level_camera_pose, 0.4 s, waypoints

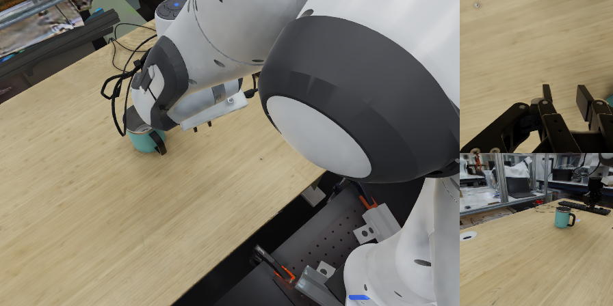R -68 723 450, 4 100 -1, -91 3 -41, 32. Camera 842, 0 89 46, 100 0 0
R483681362504600499409503459032

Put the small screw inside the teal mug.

R508690356500600500442500419032
